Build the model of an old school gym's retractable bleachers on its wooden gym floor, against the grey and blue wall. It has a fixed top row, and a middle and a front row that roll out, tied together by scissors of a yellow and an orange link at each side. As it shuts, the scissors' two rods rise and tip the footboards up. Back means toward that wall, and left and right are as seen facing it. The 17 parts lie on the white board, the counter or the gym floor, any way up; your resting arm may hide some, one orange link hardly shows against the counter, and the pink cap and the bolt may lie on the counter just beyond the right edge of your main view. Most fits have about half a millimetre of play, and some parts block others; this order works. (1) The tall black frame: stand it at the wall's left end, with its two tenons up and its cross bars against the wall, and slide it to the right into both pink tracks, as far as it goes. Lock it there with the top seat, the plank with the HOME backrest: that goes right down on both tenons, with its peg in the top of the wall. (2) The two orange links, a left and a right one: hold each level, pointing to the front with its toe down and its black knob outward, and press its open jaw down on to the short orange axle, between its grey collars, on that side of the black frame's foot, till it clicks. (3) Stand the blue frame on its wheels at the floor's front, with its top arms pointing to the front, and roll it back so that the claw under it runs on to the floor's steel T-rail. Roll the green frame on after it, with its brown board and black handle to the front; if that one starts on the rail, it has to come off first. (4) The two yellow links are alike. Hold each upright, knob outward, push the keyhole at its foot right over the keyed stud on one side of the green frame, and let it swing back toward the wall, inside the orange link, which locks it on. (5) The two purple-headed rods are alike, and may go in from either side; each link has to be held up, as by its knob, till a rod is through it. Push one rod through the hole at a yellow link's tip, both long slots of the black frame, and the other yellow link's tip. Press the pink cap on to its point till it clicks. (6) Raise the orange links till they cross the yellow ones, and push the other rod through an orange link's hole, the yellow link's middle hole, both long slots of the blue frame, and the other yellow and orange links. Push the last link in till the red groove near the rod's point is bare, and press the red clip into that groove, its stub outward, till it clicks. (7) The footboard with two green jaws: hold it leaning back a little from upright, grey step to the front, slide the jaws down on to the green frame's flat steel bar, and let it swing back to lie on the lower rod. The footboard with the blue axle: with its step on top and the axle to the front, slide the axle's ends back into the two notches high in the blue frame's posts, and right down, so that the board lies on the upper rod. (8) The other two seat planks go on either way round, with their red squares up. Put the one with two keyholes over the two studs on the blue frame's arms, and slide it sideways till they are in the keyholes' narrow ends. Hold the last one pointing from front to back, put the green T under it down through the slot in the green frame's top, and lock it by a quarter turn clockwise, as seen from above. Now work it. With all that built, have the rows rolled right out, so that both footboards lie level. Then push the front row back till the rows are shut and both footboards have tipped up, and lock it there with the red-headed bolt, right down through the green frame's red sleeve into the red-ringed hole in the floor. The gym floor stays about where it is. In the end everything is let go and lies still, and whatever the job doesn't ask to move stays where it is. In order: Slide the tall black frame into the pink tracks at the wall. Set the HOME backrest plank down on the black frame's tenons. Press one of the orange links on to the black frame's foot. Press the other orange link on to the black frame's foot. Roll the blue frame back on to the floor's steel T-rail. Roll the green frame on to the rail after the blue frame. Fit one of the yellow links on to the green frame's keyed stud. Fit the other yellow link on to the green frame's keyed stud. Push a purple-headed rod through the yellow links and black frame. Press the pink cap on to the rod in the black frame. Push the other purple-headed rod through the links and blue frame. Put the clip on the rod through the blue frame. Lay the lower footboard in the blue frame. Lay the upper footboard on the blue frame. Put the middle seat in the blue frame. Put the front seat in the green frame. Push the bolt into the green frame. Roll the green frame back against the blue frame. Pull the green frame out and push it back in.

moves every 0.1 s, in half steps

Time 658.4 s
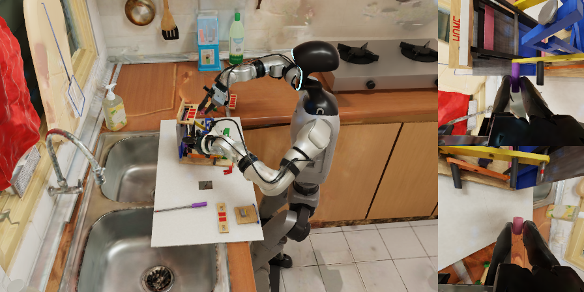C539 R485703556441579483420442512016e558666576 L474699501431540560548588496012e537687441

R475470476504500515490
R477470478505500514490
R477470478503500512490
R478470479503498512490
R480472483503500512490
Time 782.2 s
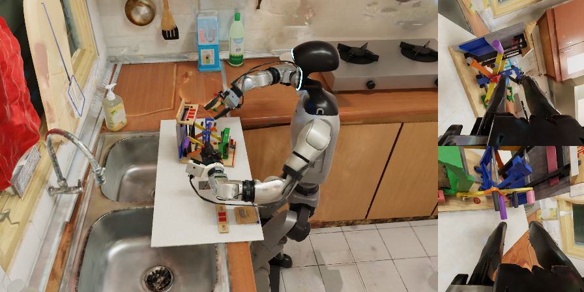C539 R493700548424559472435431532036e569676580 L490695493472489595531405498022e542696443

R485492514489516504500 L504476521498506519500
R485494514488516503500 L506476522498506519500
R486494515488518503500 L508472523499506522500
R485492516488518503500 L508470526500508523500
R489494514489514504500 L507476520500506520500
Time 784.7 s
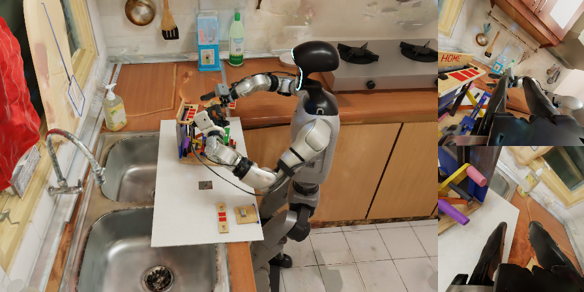C539 R487701562410543496474453584036e569688578 L497670512496476597584447490022e536694450

R499500524489518504500 L505484514500498513500
R502502531486522505500e503524490 L501492508500498507500
R504506535485526504500 L501496506
R501498528490518503500 L499498504
R502496531494518505500 L499496504
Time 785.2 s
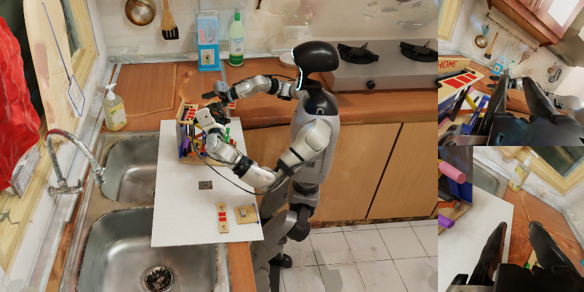C539 R488702568409541505487461591036e570692576 L497668513496476597586449491022e535694450

R505506531490520503500 L499498504
R507508535488522503500 L499498504
R506504529490518503500
R508504529490518503500
R508506529490520503500
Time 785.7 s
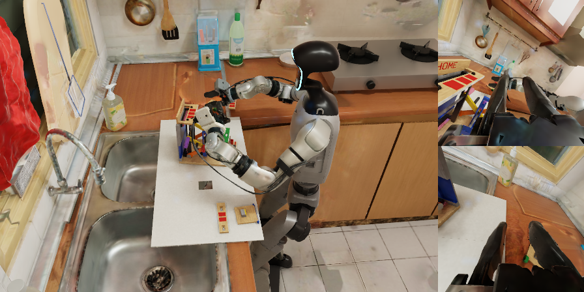C539 R490704574410540515501469595036e571695575 L497668514496476597586450491022e535694451

R511510533489522502500
R510510530490520500500
R511510528490518500500
R512510527490518500500
R514512528490518500500
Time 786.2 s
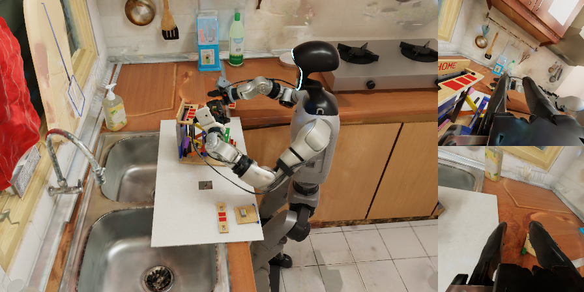C539 R492706580412541524516477596036e573698573 L497668514496476597586450491022e535694451

R515512531490520500500
R510508520494514501500
R510510517493512500500
R513512520493514500500
R515516524490516500500
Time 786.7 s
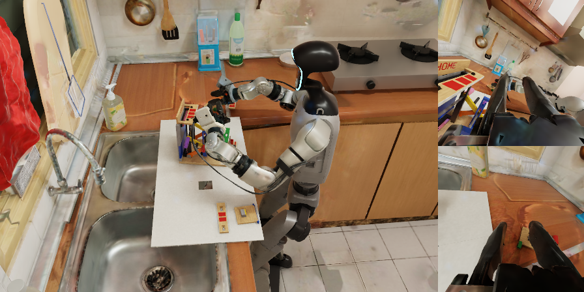C539 R495709585416543532527484595036e574701572 L497668514496476597586450491022e535694451

R516516525490516500500
R511510518493512500500
R509508514493512500500
R512512514493512500500
R512514514493512500500
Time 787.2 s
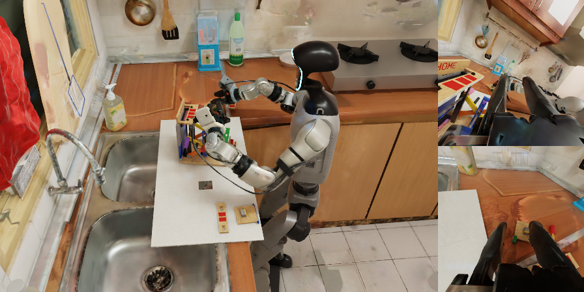C539 R498712590419546538538491592036e575703570 L497668514496476597586450491022e535694451

R512512514493512500500
R509510512493510500500
R510510510494508498500
R510510507497506498500
R508510506496506499500
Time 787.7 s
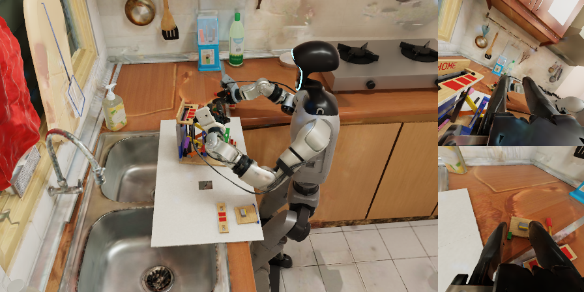C539 R501714593423548541545495589036e575704569 L497668514496476597586450491022e535694451

R508510503496504499500
R506508502497504500500
R506506502497504500500
R503506502497504500500
R503504502
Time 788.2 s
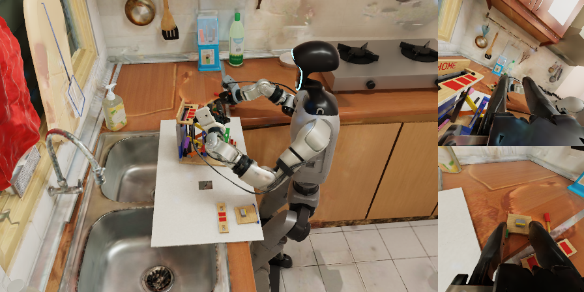C539 R502716594424549543549498587036e576705568 L497668514496476597586450491022e535694451

R503506500498504499500
R503504500
R503504500498502499500
R501502498
R503504500498502499500
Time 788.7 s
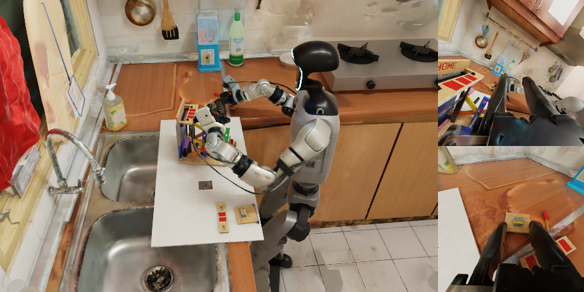C539 R503717595426550544551500586036e576706568 L497668514496476597586450491022e535694451

R502506497
R502506497
R501506498498500499500
R501504498
R501504498498502499500
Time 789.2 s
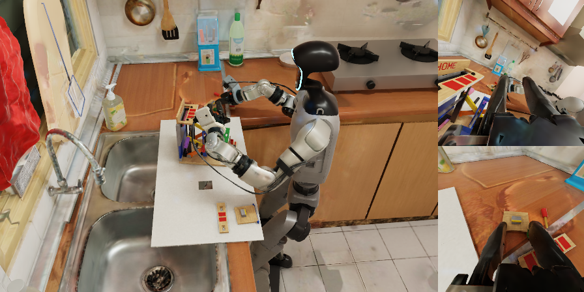C539 R504718596427551545553501585036e576706568 L497668514496476597586450491022e535694451

R502504497
R502504497498502499500
R502502497
R500502497
R499502494
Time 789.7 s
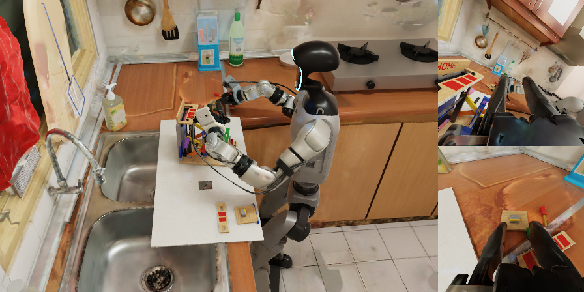C539 R505718596428552546555502584036e576706567 L497668514496476597586450491022e535694451

R498502493
R498500493
R498500493
R496498495
R498498496
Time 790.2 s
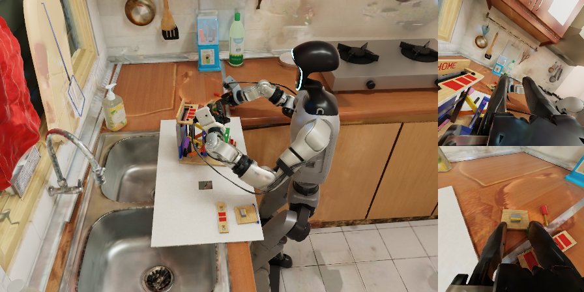C539 R505719596428552545554502584036e576706567 L497668514496476597586450491022e535694451

hold
hold
hold
hold
R494504505
R488508509
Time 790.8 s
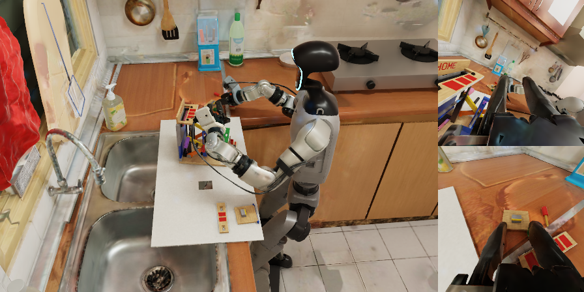C539 R504719596427552545554502584036e576706567 L497668514496476597586450491022e535694451

R486512512499502502500
R489510512
R489508512
R488508509
R488508509
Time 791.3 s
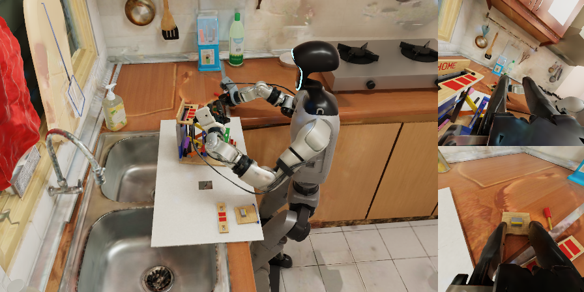C539 R502721598427552545554503584036e575706567 L497668514496476597586450491022e535694451

R490508510
R491506508
R493506510
R492502507
R494502508
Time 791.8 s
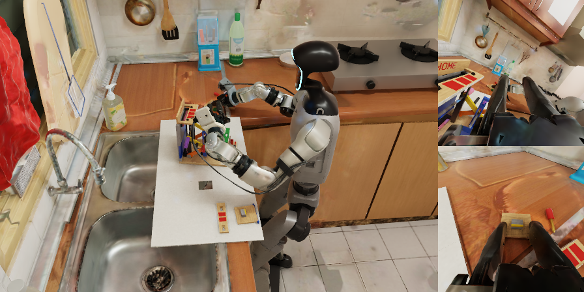C539 R500722599427552545555503584036e574705568 L497668514496476597586450491022e535694451

R494502505
R495502506
R495502506
R494502505
R494502505
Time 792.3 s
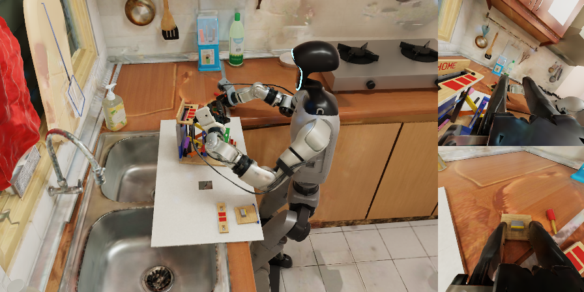C539 R499723599428552545555503584036e573705568 L497668514496476597586450491022e535694451

R494502505
R495502506
R494502505
R494502505
R495500506
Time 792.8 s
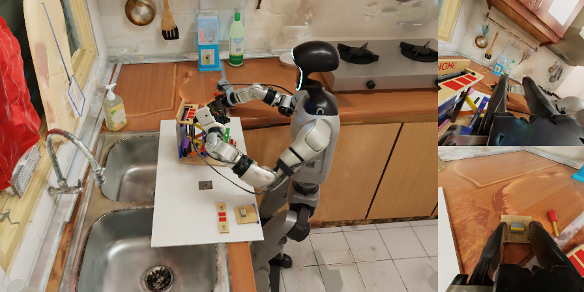C539 R498723600428552545555503584036e572705568 L497668514496476597586450491022e535694451

R496502505
R494500505
R495500504
R498498503
hold
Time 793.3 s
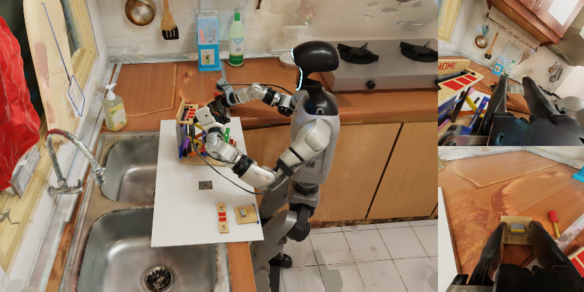C539 R498724600428552546555503584036e572704568 L497668514496476597586450491022e535694451

hold
R499498502502500501464
R499500502502500501464
R499500502500500500478
R500502500500500500479
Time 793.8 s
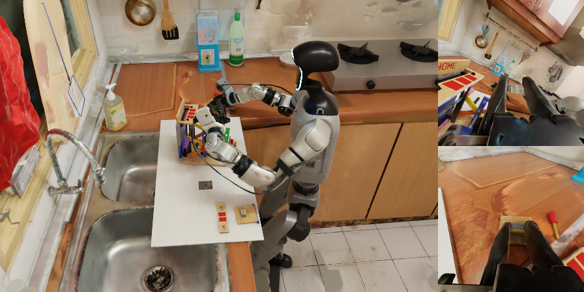C539 R497724601427551546555503584022e571704568 L497668514496476597586450491022e535694451

R500502500500500500479
R498500499500500500479
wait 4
R500488500 L500496507
R500476500 L500492517
R501466498 L499492522
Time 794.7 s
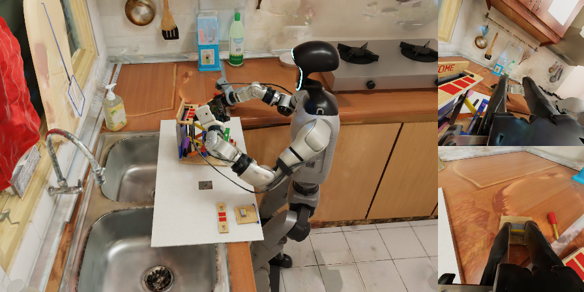C539 R497722601428552546554502584022e571704568 L497667516496476597587451491022e534694452

R502458501 L499492524
R502460501 L498494523
R497464498505498506490 L500494527
R490468493509496512490 L500496530
R487468490512494514490 L501494533
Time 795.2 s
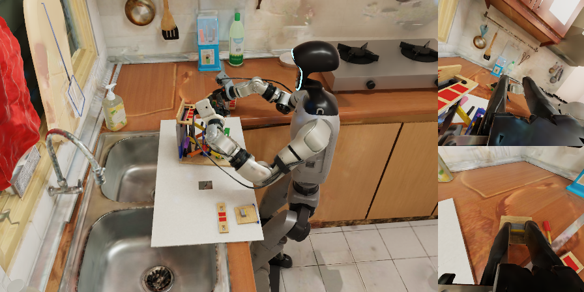C539 R496715600425548546553502585022e570702569 L498665522496476597587451491022e533693456

R486468489514494515490 L499496532
R488474489512494511490 L498498526
R487472488510494513490 L498500516
R488474483510494513490 L498502506
R489470482512492514490
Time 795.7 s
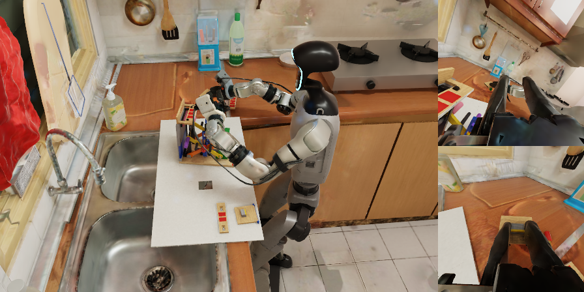C539 R493709598419537546550500587022e571703569 L498665526496476597586451491022e532693458

R489470482512492514490
R489472484510494513490
R492472484510494513490
R493472480509492514490
R492472477511492516490
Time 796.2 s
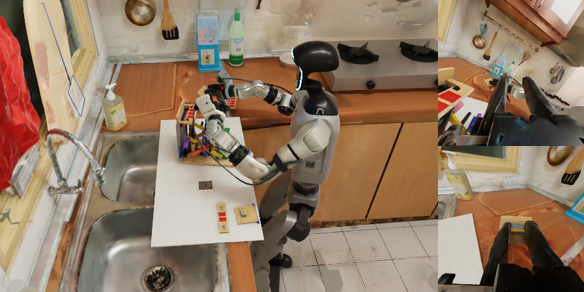C539 R491704594414526544545498589022e572704568 L498665526496476597586451491022e532693459

R492470477511492516490
R492470477510492513490
R494470478510490513490
R495472476509490514490
R496472475509492514490
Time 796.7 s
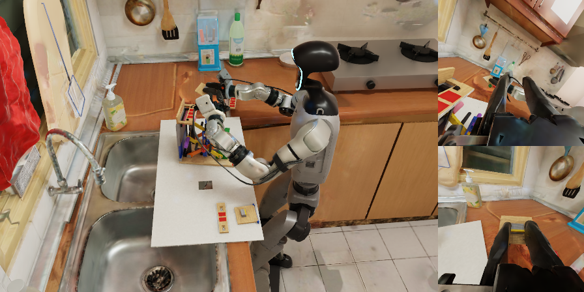C539 R489698589409514540539495592022e572705568 L497665526496476597586451491022e532693459

R498470476509492514490
R496472475509492514490
R499480482507494510490
R500480480506494509490
R501480476506492509490
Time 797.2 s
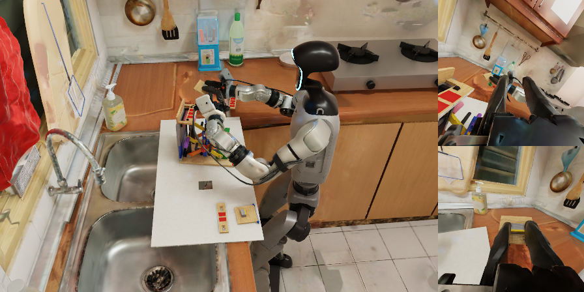C539 R488693584407504535535493593022e573705567 L497665526496476597586451491022e532693459

R502476474509492512490
R500474473508490513490
R500474473508490513490
R501480478504492511490
R504480478506494509490
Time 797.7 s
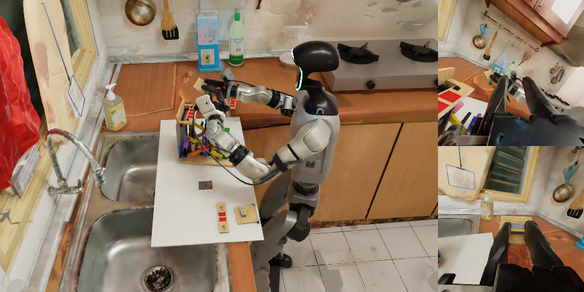C539 R488688579405495529530491595022e574706567 L497665526496476597586451491022e532693459

R505480474506492512490
R506478472508492513490
R506476472508490513490
R505476469506490512490
R505478474506492509490
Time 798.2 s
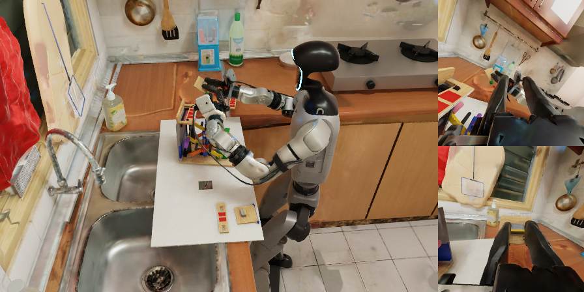C539 R488684574404487523525489596022e574706567 L497665526496476597586451491022e532693459

R506480475504492511490
R508480473506492512490
R512478471506492512490
R510478470506490512490
R510478470506490512490
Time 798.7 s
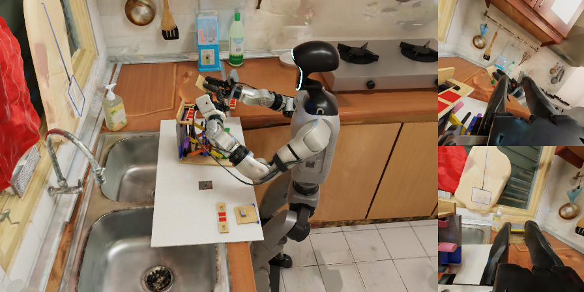C539 R489679568404478516519487597022e575707566 L497665526496476597586451491022e532693459

R510478473506492512490
R512480471504492511490
R512482471504490511490
R513482472504490511490
R514480471506490512490
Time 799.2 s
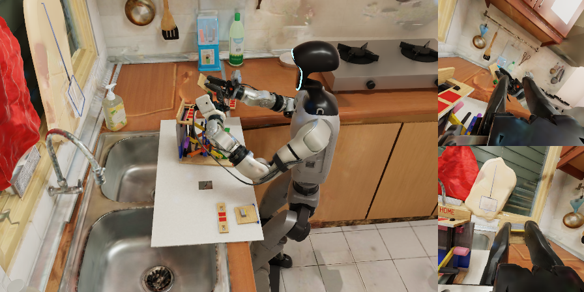C539 R491675562405470509514484598022e576707566 L497665526496476597586451491022e532693459

R514480471506490512490
R514480471504490511490
R512488481502494507490
R512488481502494507490
R514488478504494508490
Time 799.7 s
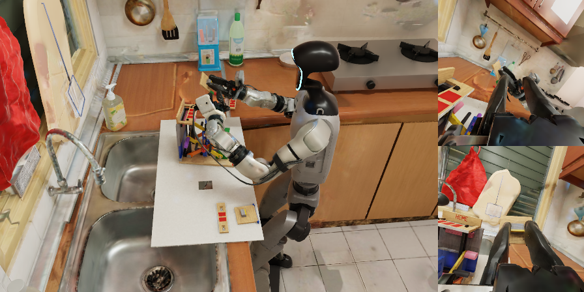C539 R493671557407463502509482598022e576707566 L497665526496476597586451491022e532693459

R518484473504492511490
R518484473504492511490
R516484475504490511490
R515486476503492510490
R514488478501492508490
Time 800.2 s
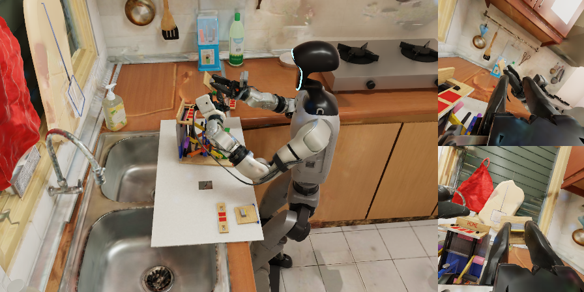C539 R496668552410456495505479598022e577707566 L497665526496476597586451491022e532693459

R513490480502494507490
R513492482502494507490
R514494485502494507490
R512494487501496506490
R511494488501496506490
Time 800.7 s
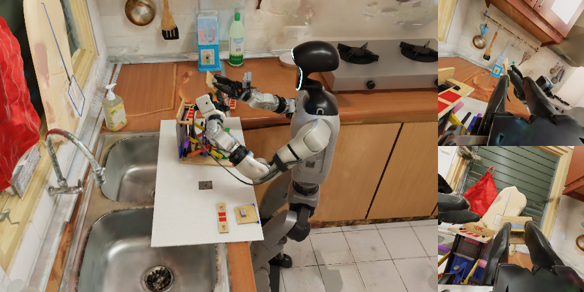C539 R498666549412453491502477597022e577708566 L497665526496476597586451491022e532693459

R510494487
R510496490500496503490
R509496492
R508498493500498503490
R508498493
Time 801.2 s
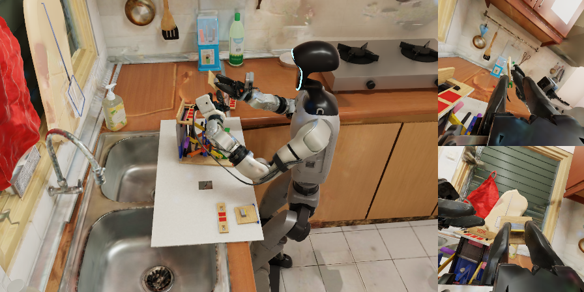C539 R499664546414450488500476597022e577708565 L497665526496476597586451491022e532693459

R506498495500498503490
R506498495
R506498495500498503490
R505500494
R504500495500498503490
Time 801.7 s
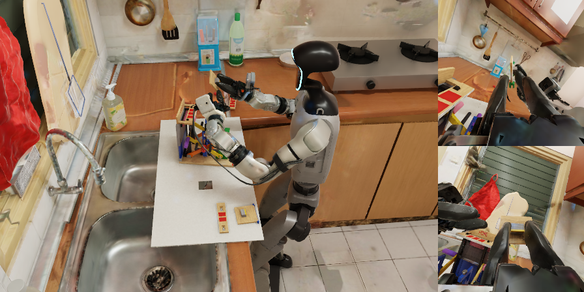C539 R500664545415449487500476597022e577708565 L497665526496476597586451491022e532693459

R504502495
R504500498
R504502498500498500490
R505500496
R505500496
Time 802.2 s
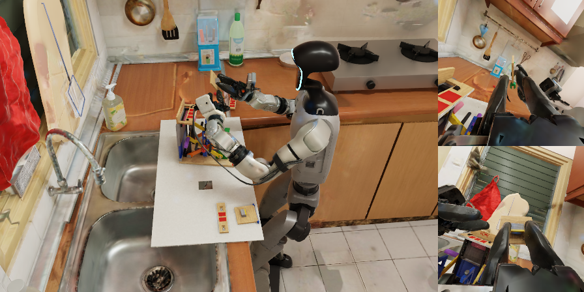C539 R501663544416448486499475597022e577708565 L497665526496476597586451491022e532693459

R505500496500498500490
R502502497500498500490
R502502497e503506492
R504502498
hold
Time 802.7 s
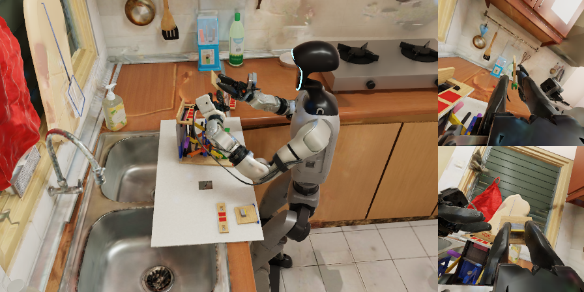C539 R501663543417447484497475597022e577709565 L497665526496476597586451491022e532693459

hold
hold
hold
hold
hold
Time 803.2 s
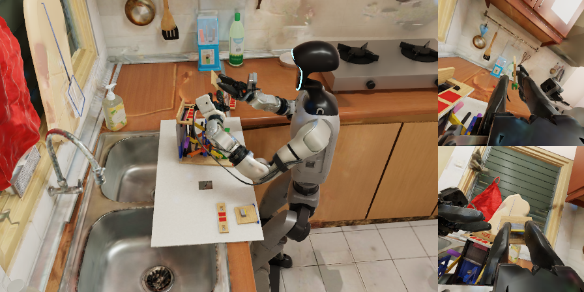C539 R502663543416447484498475597022e578709565 L497665526496476597586451491022e532693459

hold
L499496514501502498500
L500494527501504498500
L499496522
L497498520
L499496522
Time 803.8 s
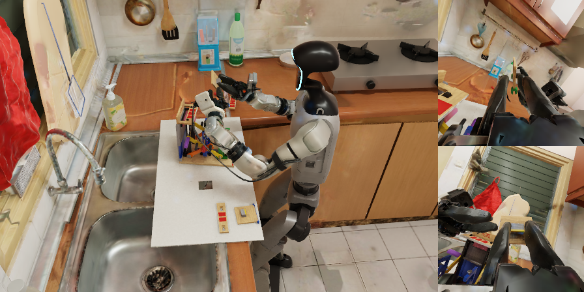C539 R502663543416447484498475597022e578709564 L498664530498475597586450489022e531692462

L499494524502500501500
L499498514
L499498512
L500496513
L500494517
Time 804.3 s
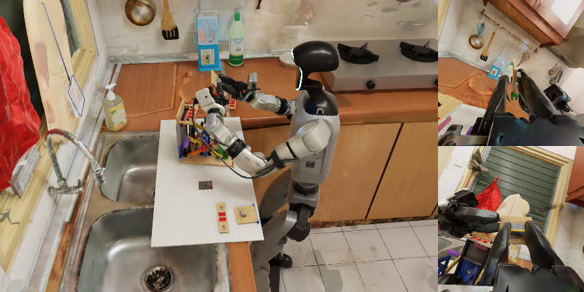C539 R502663543416447484498475597022e578709564 L498663533498474597586450488022e530692464

L500494517
L499496514
L498498509
L498500503
hold
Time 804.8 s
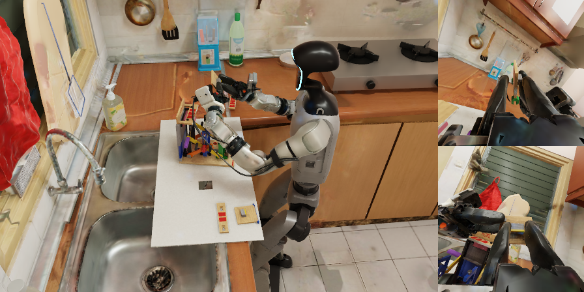C539 R502663543416447484498475597022e578709564 L497663535498474597586450489022e530691466

hold
hold
L502498501499502502478
L502498501500502500478
L500500500500500500490
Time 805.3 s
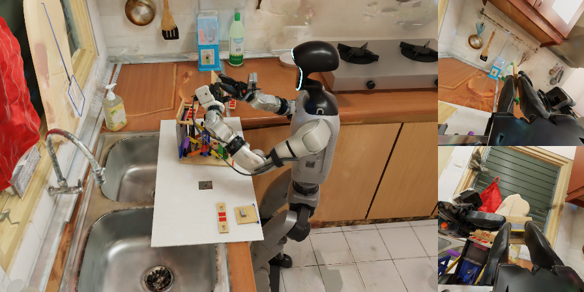C539 R502663543416447485498475597022e578709564 L497662536498475597586450489005e529691466

hold
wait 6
R500500500500500500523
R500500500500500500523
R500500500500500500519
hold
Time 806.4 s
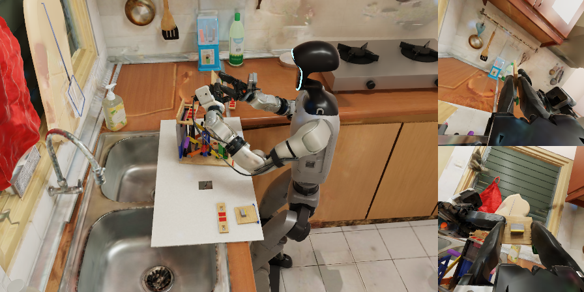C539 R502663543416447484498475597043e578709564 L497663536498475597586450489005e529691466

hold
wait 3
R507504500
R513508502
R518510503
R518506503
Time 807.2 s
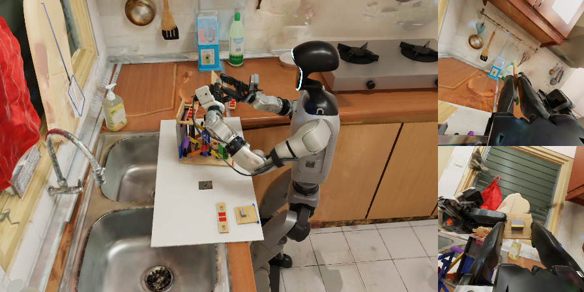C539 R504665544416448485497476597043e581709564 L497663536498475597586450489005e529691466

R515504504
R513504502
R512502501
R510502500
R509504502
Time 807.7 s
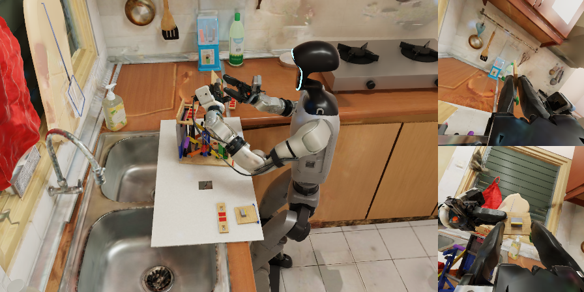C539 R506666544416448485497476597043e584709564 L497663536498475597586450489005e529691466

R509504502
R509504502
R507504500
R507502500
R507502500
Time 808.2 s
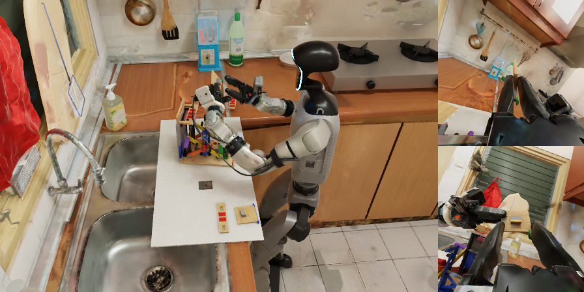C539 R507667544416447485498476597043e586709564 L497663536498475597586450489005e529691466

R507502500
R507502500
R506502499
R506502499
R506502499
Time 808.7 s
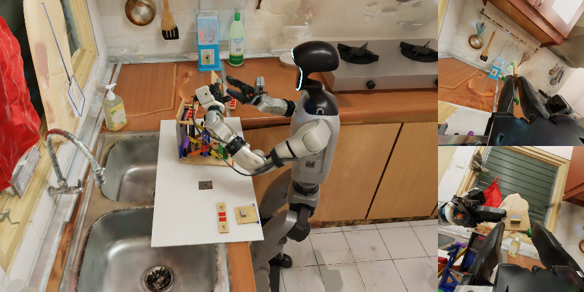C539 R508668545416447485498476597043e587709564 L497663536498475597586450489005e529691466

R506504499
R506502499
R506504499
R507504500
R506502499
